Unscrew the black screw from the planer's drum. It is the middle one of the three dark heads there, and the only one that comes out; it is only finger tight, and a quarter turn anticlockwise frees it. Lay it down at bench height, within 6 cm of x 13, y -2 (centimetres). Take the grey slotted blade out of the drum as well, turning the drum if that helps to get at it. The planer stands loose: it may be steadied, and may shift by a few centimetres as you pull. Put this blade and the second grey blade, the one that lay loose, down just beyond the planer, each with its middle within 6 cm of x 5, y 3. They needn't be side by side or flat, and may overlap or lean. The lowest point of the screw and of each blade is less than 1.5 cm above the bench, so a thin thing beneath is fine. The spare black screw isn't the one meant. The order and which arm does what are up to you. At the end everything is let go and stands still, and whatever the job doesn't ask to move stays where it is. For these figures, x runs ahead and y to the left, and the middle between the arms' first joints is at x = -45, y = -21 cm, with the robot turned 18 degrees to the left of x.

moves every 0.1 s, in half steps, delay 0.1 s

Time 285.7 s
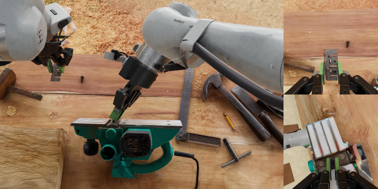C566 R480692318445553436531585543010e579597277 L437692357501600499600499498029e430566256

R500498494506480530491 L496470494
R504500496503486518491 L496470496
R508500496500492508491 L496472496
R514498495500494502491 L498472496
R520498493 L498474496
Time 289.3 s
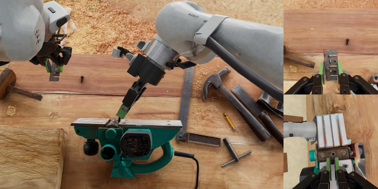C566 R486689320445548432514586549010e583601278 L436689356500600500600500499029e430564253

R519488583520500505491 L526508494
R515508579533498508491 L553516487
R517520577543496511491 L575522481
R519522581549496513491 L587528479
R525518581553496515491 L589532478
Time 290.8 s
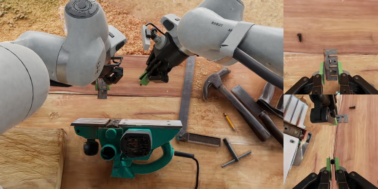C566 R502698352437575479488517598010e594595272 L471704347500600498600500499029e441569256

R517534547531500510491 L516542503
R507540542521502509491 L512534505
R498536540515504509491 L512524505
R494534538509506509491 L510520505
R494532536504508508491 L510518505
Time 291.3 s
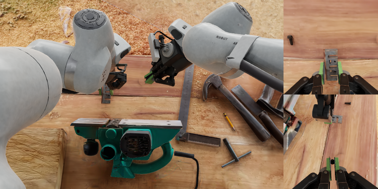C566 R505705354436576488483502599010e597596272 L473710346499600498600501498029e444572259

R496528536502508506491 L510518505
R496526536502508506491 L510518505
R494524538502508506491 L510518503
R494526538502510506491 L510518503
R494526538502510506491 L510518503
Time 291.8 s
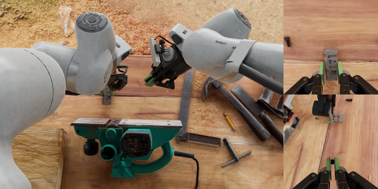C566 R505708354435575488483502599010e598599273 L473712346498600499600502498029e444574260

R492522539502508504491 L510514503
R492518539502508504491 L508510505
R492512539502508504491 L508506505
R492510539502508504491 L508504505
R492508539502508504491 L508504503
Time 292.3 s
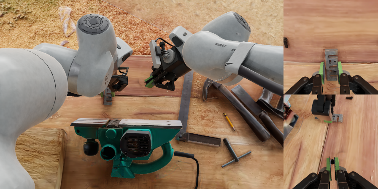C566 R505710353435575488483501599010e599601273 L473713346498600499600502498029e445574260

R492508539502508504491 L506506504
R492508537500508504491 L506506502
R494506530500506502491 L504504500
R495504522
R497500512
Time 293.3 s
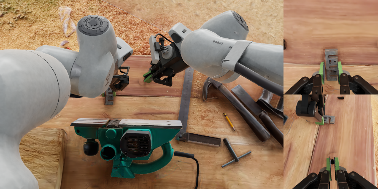C566 R504712359433574491487500599010e598604275 L474714347500600500600500499029e446575260

R502496494
R502496494
R502496494
R502496494
R502496494
R502496496500500500517 L500500498500500500515
R504496496500500500517 L500498498500500500515
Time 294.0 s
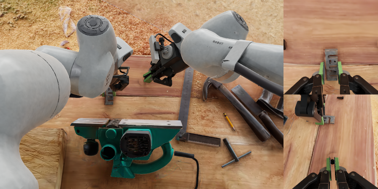C566 R504712359433574491487500599010e598604275 L474714347500600500600500499029e446575260

R504496496500500500517 L500498498500500500515
R504494496500500500508 L500498498500500500507
R510462495 L494458498
R518428495 L490420501
R511408481486500497483 L476384501
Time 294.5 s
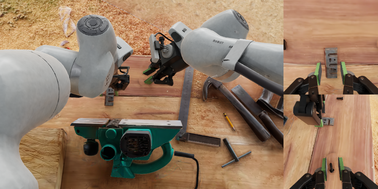C566 R504708360434574492487499599027e597601274 L474712348500600501600500499044e444573259

R504402468474502494483 L462362498
R489428459465504492483 L442370498
R476452461463504490500 L426392495
R468476468465504492500 L421418493
R462488476466504494500 L411440491
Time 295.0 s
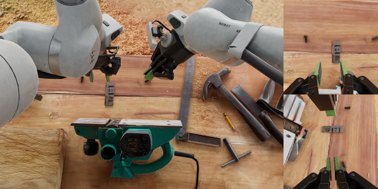C566 R503695351439576477489520597010e594593271 L467691350502600501600498500044e438565252

R461492482466504496500 L405450494498502506500
R463490486466506496500 L402454496498502506500
R461488488466506496500 L400454496498502506500
R459486488466506496500 L398450496498502504500
R457488489466504498500 L399450494498502504500
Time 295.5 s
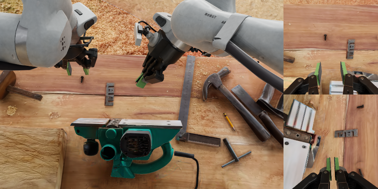C566 R497692344444574462493541591010e587593273 L451684352502600501600498500044e432562248

R455490487464506498500 L399450494498502506500
R453494487464506500500 L399450494498502506500
R453498489464506500500 L403452494498502506500
R451500489462506502500 L402452496498504506500
R451500489462506502500 L400450496498504506500
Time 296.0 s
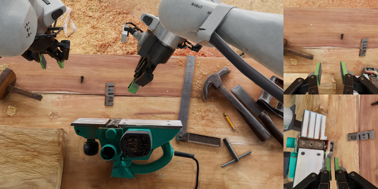C566 R492689337449568448499560580010e581596276 L435677353502600501600498500044e426559245

R451500491462508502500 L400450498498502506500
R451500491462508500500 L400448500496502506500
R449500489460508500500 L400448502496502506500
R451500489462506500500 L402448504496502506500
R449506479462506500500 L428460502498502506500
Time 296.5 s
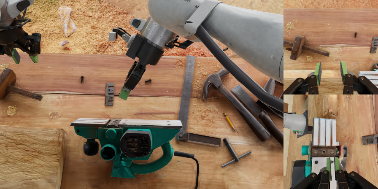C566 R485686331451558435505576565010e576601279 L419670354503600501600497500044e422558243

R448512473464508502500 L454470499498502508500
R452516473468508502500 L476480495498502508500
R464522476476506505500 L486484495497502508500
R475524482484504507500 L486486495496502506500
R481524485491504509500 L486486495496502506500
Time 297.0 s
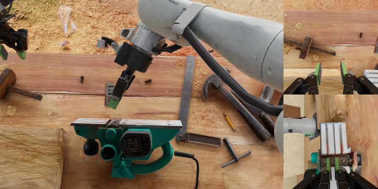C566 R479687324452550428509585552010e572605281 L414668354502600501600498499044e421558243

R483524485493504508500 L488486497
R483522485493504508500 L492488498
R485522491495506508500 L496492498
R484522493497506508500
R485522491497506508500
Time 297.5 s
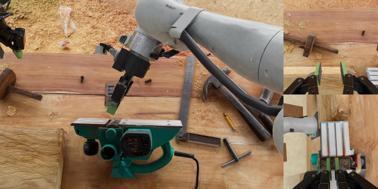C566 R478689321452548426509586550010e572606281 L413666354500600500600500498044e420558242

R485522489498506508500
R488520493498506508500
R490516497498506508500
R492510500498506508500
R494508502498506508500
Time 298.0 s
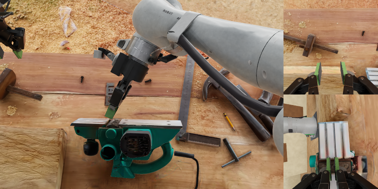C566 R477690319452548426509586550010e572606281 L413666354500600500600500499044e420558242

R494508504498506508500
R494508504498506508500
R496508502500504508500
R498506502500502508500
R498504500500500506500
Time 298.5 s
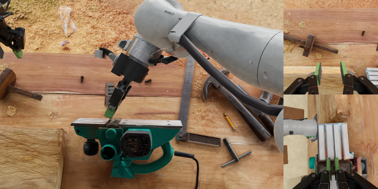C566 R476691319449546427509587549010e573606281 L413666354500600500600500499044e420558242

hold
R496502500
R496502500
R496502502
R496502502
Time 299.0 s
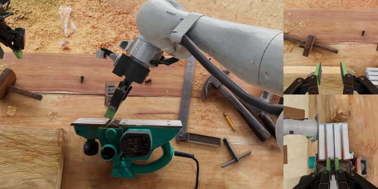C566 R477691319449546427507587549010e573606281 L413666354500600499600500499044e420558242

R496502502
R496502502
R496500502
R496500502
R496498502
R496498504
R500502498
R502504492
R503508488
R505508484
R507508482
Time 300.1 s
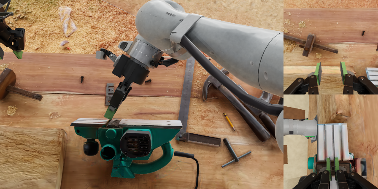C566 R476692318449545427507587549010e573606281 L413666354500600499600500499044e420558242

R509508481
R511506483
R513504483
R513504485
R515502485
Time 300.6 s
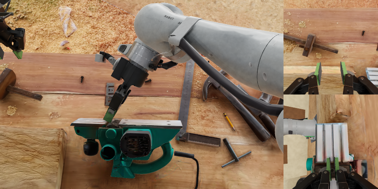C566 R476693317449545427507587549010e573606281 L413666354500600499600500499044e420558242

R517500487
R517500487
R517498487
R519498489
R519496489
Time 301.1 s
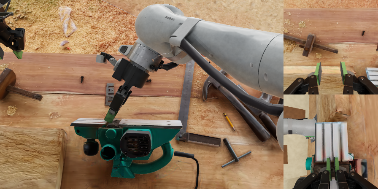C566 R476694317448545427506587549010e574606281 L413666354500600499600500499044e420558242

R519496489
R521496489
R521496487
R521496487
R521496487
R521496485
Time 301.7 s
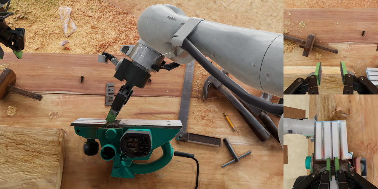C566 R477694317448545427506587549010e575606281 L413666354500600500600500499044e420558242

R523496485
R521496485
R519496483
R517494483
R515494483
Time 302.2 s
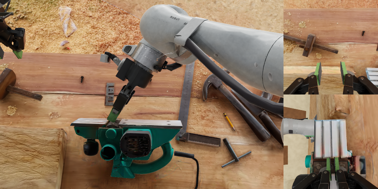C566 R478694317447544428506587549010e576606281 L413666354500600500600500499044e420558242

R515494483
R515496483
R513498483
R509502485
R505504488
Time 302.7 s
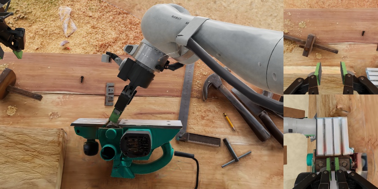C566 R480693316448546428507586550010e576604280 L413666354500600500600500499044e420558242

R501506490
R499506490
R499506490
R499506490
R497506490
R497506490
R497506490
R497506490
R497506490
R499508490
R499508488
R501508488
R501510486
R503510486
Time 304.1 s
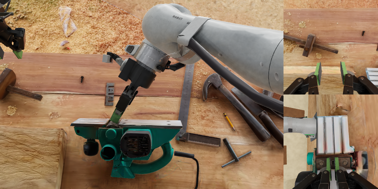C566 R481692316448546428507586550010e577603280 L413666354500600500600500499044e420558242

R503510486
R501510484
R499510484
R497510484
R495510486
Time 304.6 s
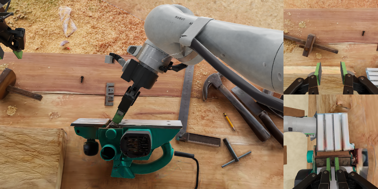C566 R482693316448546428507587550010e578602280 L413666354500600500600500499044e420558242

R495510486
R495510486
R495510486
R495510486
R495510486
R495510486
R495510486
R495510486
R495510486
R495510486
R495510486
R495510486
R495510486
R495510486
R495510486
R498506494
R498500502
R498498508
R499494514
R499488522
R498484532
R490488525498492496540
R481494521498488494540
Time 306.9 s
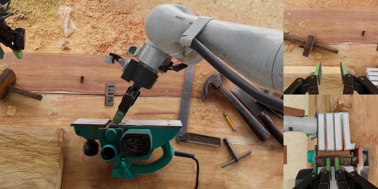C566 R482691315449545427507587549010e577602279 L413666354500600500600500499044e420558242

R473504520500488492540
R475510524500490492540
R473514522499492490540
R475518524499492490540
R478520525499492490527
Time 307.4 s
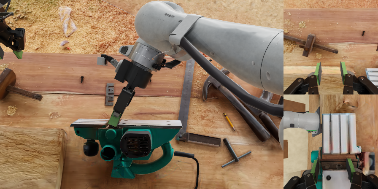C566 R479690313455546423504587549074e572603280 L413666354500600500600500499044e420558242

R478524527499492490514
R476522530499494490500
R480520531499496490500
R484516533499498490500
R488516533500500492500
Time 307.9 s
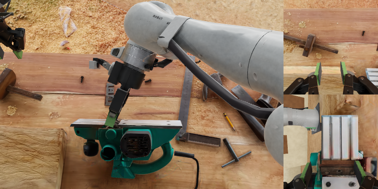C566 R477691312460547421504587549088e568605281 L413666354500600500600500499044e420558242

R490514533500502492500
R490514533500502494500
R490514533500502494500
R490512533
R490510531
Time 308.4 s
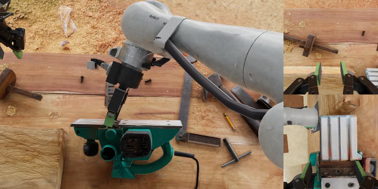C566 R476692312462547420506587549088e567607282 L413666354500600500600500499044e420558242

R494506528
R500500526
R502492526504504502500
R502486526504504502500
R501484522504504502500
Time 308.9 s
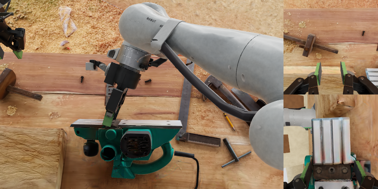C566 R476695314462547420507588548088e565611283 L413666354500600500600500499044e420558242

R501484516
R500488508
R502494500
R504496498
R504498496
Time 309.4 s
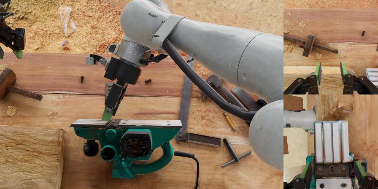C566 R476694316461548421507587549088e565611283 L413666354500600500600500499044e420558242

R504498496
R504498496
R504498496
R504498496
R502498494
R502498494
R502498494
R502498496
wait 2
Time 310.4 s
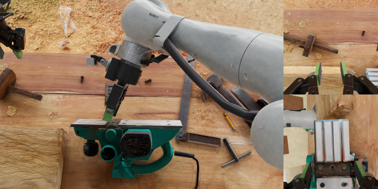C566 R476693316461547421507587549088e566610283 L413666354500600500600500499044e420558242

hold
hold
R496502502
R496502502
R496502502
R493492516502514508500
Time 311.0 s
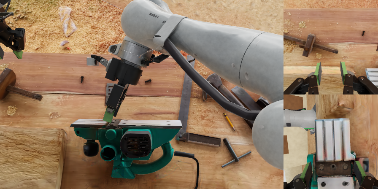C566 R476693315461548421507587549088e567609282 L413666354500600500600500499044e420558242

R492482531503526516500
R496480526501524516460
R505482514501514512460
R504488502500504508460
R496494496502500506460
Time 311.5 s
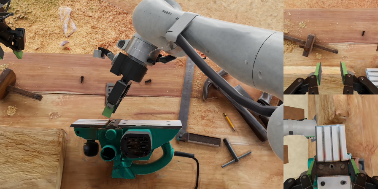C566 R476692320450546427509587548056e571608282 L413666354500600500600500499044e420558242

R490496495502498506460
R492496497502498506462
R496496500502498504474
R498498502502500502490
hold
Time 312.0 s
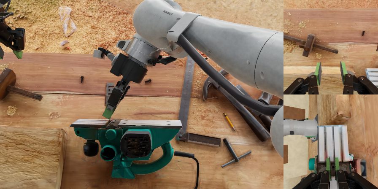C566 R475691319449545427507587549009e572607282 L413666354500600500600500499044e420558242

hold
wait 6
R502504494
R505506488
R505506488
R507506486
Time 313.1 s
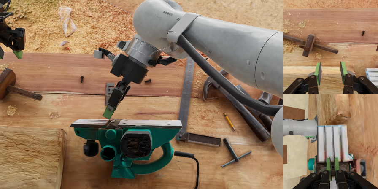C566 R475692318449546427507587550009e572606281 L413666354500600500600500499044e420558242

R509504485
R507502490
R509500489
R509498491
R509498491
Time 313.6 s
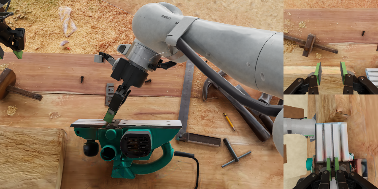C566 R476693316450547427508586550009e572605281 L413666354500600500600500499044e420558242

R509498491
R507498492
R507500492
R507500492
R507500492
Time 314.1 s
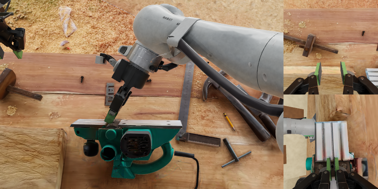C566 R476693316449547428508586550009e573604280 L413666354500600500600500499044e420558242

R507500490
R507500490
R507500490
R507500490
R507500490
